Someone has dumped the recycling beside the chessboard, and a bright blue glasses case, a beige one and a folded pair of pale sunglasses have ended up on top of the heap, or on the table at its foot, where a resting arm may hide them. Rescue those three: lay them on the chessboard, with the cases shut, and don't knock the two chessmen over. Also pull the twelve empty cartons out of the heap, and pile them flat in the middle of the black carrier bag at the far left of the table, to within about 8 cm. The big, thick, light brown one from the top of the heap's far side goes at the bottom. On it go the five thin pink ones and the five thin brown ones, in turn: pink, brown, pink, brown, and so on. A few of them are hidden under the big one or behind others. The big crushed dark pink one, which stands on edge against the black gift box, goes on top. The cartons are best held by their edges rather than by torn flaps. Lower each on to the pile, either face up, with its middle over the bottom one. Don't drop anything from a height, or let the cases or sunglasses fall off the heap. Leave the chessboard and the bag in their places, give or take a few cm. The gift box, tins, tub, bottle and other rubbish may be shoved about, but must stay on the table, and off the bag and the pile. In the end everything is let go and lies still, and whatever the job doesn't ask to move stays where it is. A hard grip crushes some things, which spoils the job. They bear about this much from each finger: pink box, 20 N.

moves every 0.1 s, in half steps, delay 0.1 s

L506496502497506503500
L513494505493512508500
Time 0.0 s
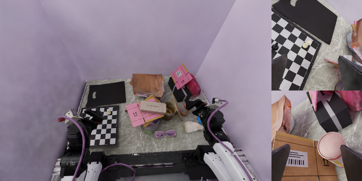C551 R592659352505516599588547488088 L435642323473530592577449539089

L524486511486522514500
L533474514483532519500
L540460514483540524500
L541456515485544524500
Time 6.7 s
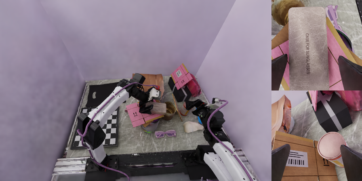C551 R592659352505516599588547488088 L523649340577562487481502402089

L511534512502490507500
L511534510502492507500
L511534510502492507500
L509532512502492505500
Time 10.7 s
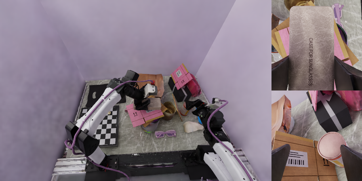C551 R592659352505516599588547488088 L512639338577564504504502400067

L412466490500458500490
L407466493502456501490
L403468487502454501490
L410470485502458501490
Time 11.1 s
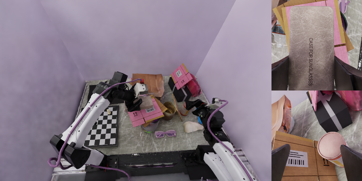C551 R592659352505516599588547488088 L499636337574564518523501403067

L405474486502456501490
L403478485502456501490
L410486485502458501490
L406492484502456501490
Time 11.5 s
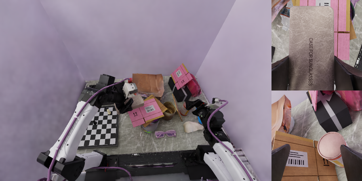C551 R592659352505516599588547488088 L486633336569564532542501409067

L406494484502456501490
L414496486502460501490
L410500485501458503490
L410506485501458503490
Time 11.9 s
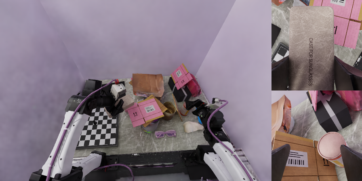C551 R592659352505516599588547488088 L473633334562564545558501419067

L414510484501460503490
L412514484502460501490
L412518484502462501490
L415522483502464501490
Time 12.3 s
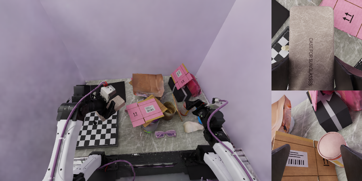C551 R592659352505516599588547488088 L459637332551565556574500433067

L419524482504466501490
L426526482506468500490
L428526483506470500490
L426528487508470501490
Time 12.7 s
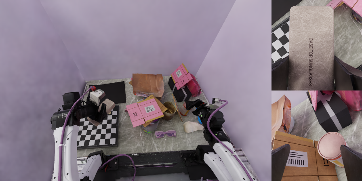C551 R592659352505516599588547488088 L445643329538567564587498451067

L426528493510472501490
L425534495511474504490
L449516501513484505490
L448516503513484505490
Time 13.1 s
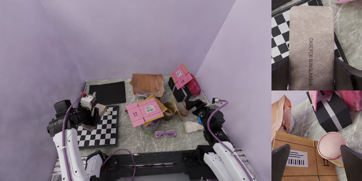C551 R592659352505516599588547488088 L433651326526568568595496468067

L446518504515484505490
L432530501513476505490
L441522500513480507490
L441520505514482509490
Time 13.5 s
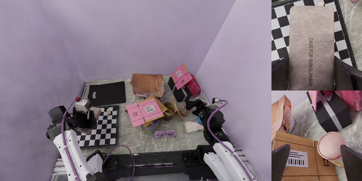C551 R592659352505516599588547488088 L425658324518568571598495480067

L439522506514482509490
L427534502514476509490
L439524504512480508490
L437526505512480508490
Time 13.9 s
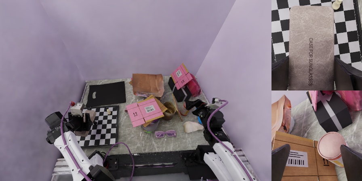C551 R592659352505516599588547488088 L416665322508568573600496493067

L432528508512480508490
L420540504510474508490
L435532504508480507490
L439532506509482510490
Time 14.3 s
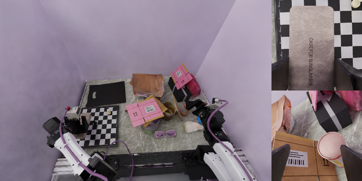C551 R592659352505516599588547488088 L408673321500568574600496504067

L437538505509480510490
L444536503509480510490
L454548505508484507490
L463542508507490509490
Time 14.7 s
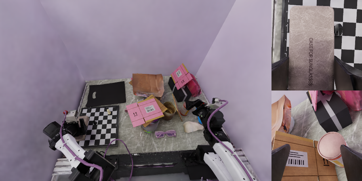C551 R592659352505516599588547488088 L403681320495567574599495511067

L467536510507492511490
L471532509507494511490
L471524509507494511490
L474520508507494511490
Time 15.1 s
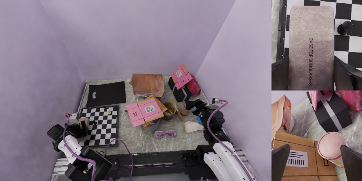C551 R592659352505516599588547488088 L402689321494566575599496512067

L476518507505494510490
L477512505505494510490
L477508505506496508490
L479508505504496508490
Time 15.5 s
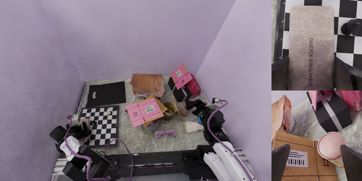C551 R592659352505516599588547488088 L402693321493566575599497512067

L480510503504496508490
L484510503504496508490
L484504503504496508490
L484500503504496508490
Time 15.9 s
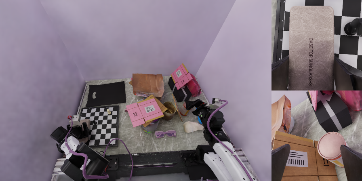C551 R592659352505516599588547488088 L401695321492565575599498512067

L487500502502496505490
L487500500501496504490
L487498500
L490498499
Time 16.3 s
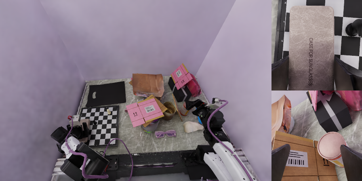C551 R592659352505516599588547488088 L401695321492565576599498512067

L490498499
L490498499
L492498499
L494498498
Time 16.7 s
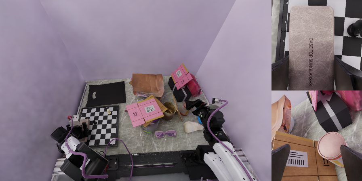C551 R592659352505516599588547488088 L400695321490565576599499514067

hold
hold
hold
hold
R511504500494500494490 L502500501502500501522
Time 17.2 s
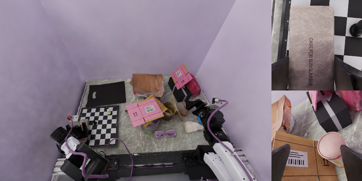C551 R592659352505516599588547488088 L399695321489565575599500514067

R522506499489502488490 L502500501502500501522
R544512496479502476492 L502500501502500501520
R558512493471502468500
R569512486467500463500 L503480491
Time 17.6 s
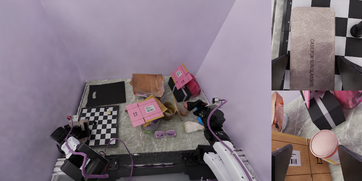C551 R598663352509524597590540482079 L399695321489564576599500515088

R569520480461496461500 L504460482
R566540470456490463500 L507438475
R561552464455486465500 L509420475
R546546467463486472500 L512428483501508498500
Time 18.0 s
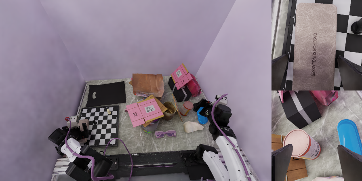C551 R610668348517541590594520473079 L398689318485564575598502519088

R538548465468482478500 L518430491501508496500
R535548466471482481500 L523434500499506496500
R541550463473482482500 L521424505501504496500
R528536474479486486500 L516434508
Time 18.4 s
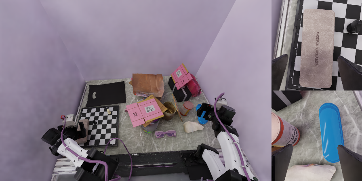C551 R618677343517555582596508474079 L398680316484563576598503519088

R519538475481484489500 L514430514504502499500
R513540475484482492500 L516426521504498499500
R520550469481484493500 L513408528508496501500
R514546471484488497500 L507418524507496505500
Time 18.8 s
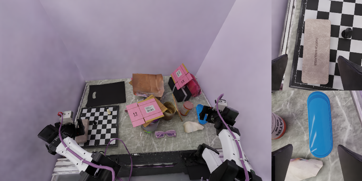C551 R623682339517560578597502478079 L399670319483560578598504518088

R498536480488488498500 L502418520508492503500
R489522488494488500500 L502422518506490500500
R488514492496492501500 L502410524508490501500
R488514492495494502500 L502422520508492503500
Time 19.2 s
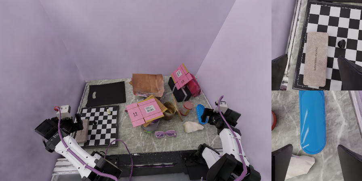C551 R624685338516563576598499481079 L399658323480555581598506521088

R488514492495496502500 L502420520508490503500
R490514492497496503500 L502420520508490501500
R490514492497496503500 L500404523511490504500
R494510494 L497418520511492504500
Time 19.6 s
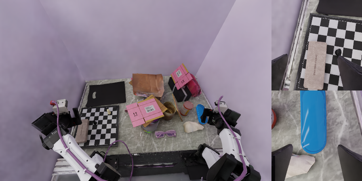C551 R623686337514564576598499482079 L399646327476550583597507524088

R494504498 L497424520510490501500
L496424522511490500500
L496408528515490501500
L496420522515492501500
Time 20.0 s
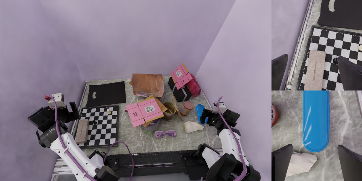C551 R623687337513564575599500483079 L400635330473544586596506527088

L495418521516492502500
L494420523517492500500
L494412528518492502500
L495412526518494504500
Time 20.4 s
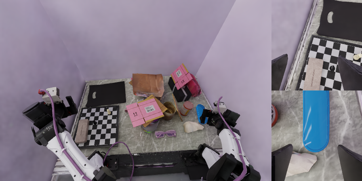C551 R622687337513564576599500483079 L400626333471538588595503530088

L493434519513494505500
L490442516513494505500
L490448516511496504500
L492444516513496505500
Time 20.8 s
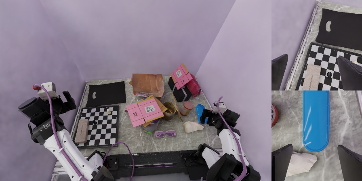C551 R622687337513564576599500483079 L400620335470534589595500532088

L494442517513496507500
L495446515513498507500
L495450513511498506500
L493452513511496506500
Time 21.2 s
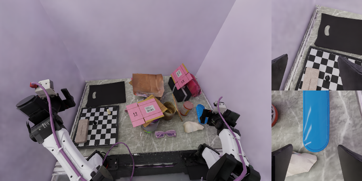C551 R622687337513564576599500483079 L400616336470531590595499532088

L493452513511498506500
L493454513511498506500
L494458511508498507500
L495464509508498507500
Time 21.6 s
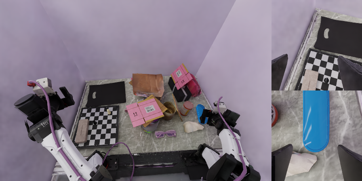C551 R622687337513564576599500483079 L399614337469529591594498533088

L495468509506498506500
L495470507506498506500
L495470507506498508500
L495470507506498508500
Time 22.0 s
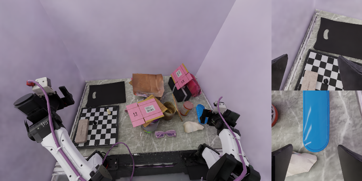C551 R622687337513564576599500483079 L399613337469529591594497533088

L495472507506498508500
L494482504502498505500
L495492502
hold
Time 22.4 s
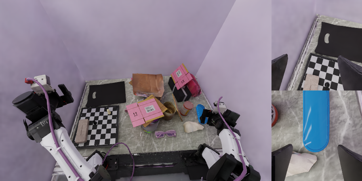C551 R622687337513564576599500483079 L399609338468525591594500533088

hold
L503504499
L503504499
L503504499
L503502499
L503504499
L503504499
L501504498
L501504498
R505510517 L501504498
R508520531 L501502498
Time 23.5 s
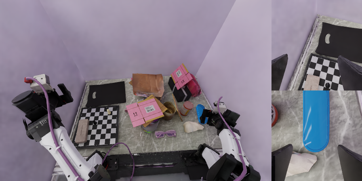C551 R623687337513564576599500483079 L399609338468526591594500533088

R511530542 L501504498
R510532548 L501502498
R510528548
R515518552506504496500
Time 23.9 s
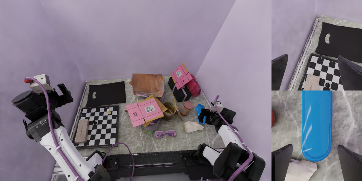C551 R623693342511567574599501485079 L399609338468526591594500533088

R516516550508506496500
R514514543506506496500
R514508539508504496500
R511500529508504496500
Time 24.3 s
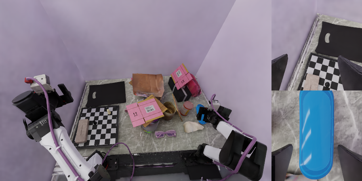C551 R624698347511566574599501484079 L399610338468526591594500533088

R510500527506504496500
R508500524505504498500
R507506524
R507508524
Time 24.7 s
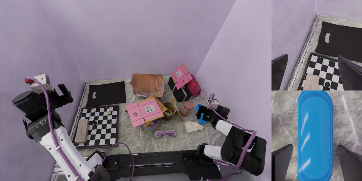C551 R625699350512565575599501484079 L399610338468526591594500533088

R506506525
R505500523
R506496519
R507490515
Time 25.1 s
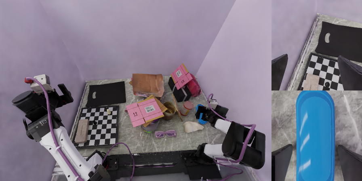C551 R625701351512566575599501483079 L399610338468526591594500533088

R505490515
R504492512
R504494512
R505494510
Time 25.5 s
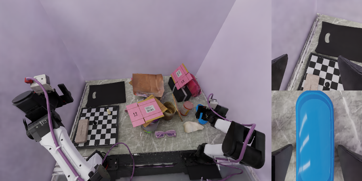C551 R625701352512565575599501483079 L399610338468526591594500533088

R505494510
R506492508
R506490508
R504490508
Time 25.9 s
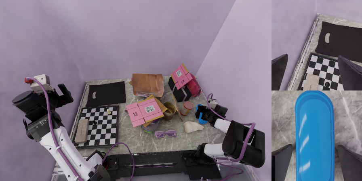C551 R625701352513565575598501482079 L399610338468526591594500533088

R504492508
R501496503
hold
hold
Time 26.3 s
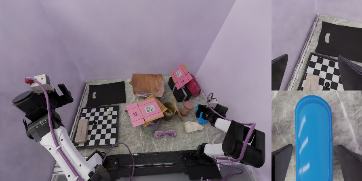C551 R626700353513564576598501482079 L399610338468526591594500533088

R498502499498498499493
R498500499500498500493
R498500499498498499486
R499502497498498499486
R499502497498500499486
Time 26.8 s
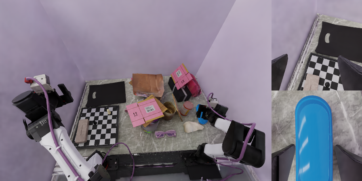C551 R626700353513564576598500482063 L399610338468526591594500533088

R499502497498500499486
R499502497498500499486
R499502496498500499486
R499502496498500499486
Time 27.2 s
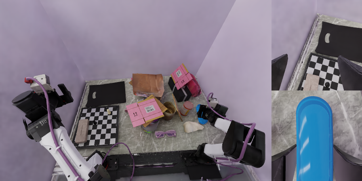C551 R625700353513564576598500483056 L399610338468526591594500533088

R499502496500500500493
R499502496500500500493
R499502496498500499493
R499502496
